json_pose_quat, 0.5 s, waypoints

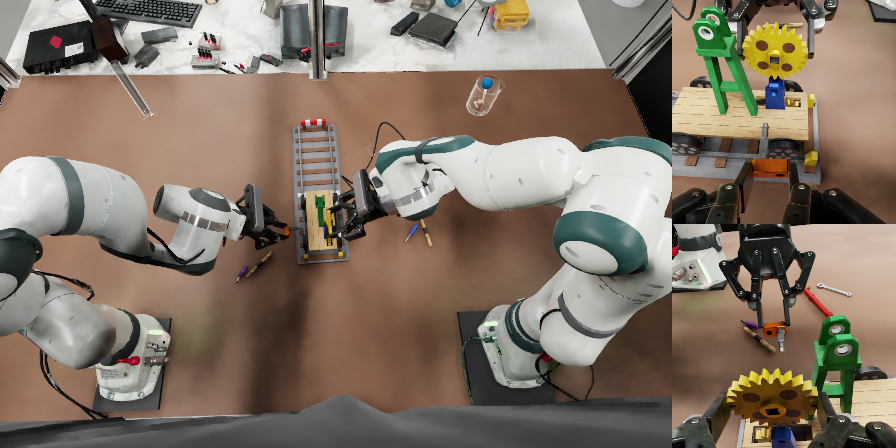R 286 -22 142, -9 81 -58, 100 5 -8, 75. L 272 116 124, 7 -69 -72, -99 -12 2, 33. Camera -154 -9 1117, 41 -2 -91, -3 -100 2
{"right": {"position": [0.286, -0.022, 0.142], "rotation": [0.354, -0.624, -0.634, -0.289], "gripper": 0.075}, "left": {"position": [0.272, 0.116, 0.124], "rotation": [0.255, 0.695, -0.614, 0.275], "gripper": 0.033}}

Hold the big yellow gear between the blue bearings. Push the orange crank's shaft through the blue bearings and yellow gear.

{"right": {"rotation": [0.353, -0.625, -0.634, -0.289], "gripper": 0.036}, "left": {"position": [0.274, 0.071, 0.104], "rotation": [0.248, 0.668, -0.636, 0.294], "gripper": 0.000}}
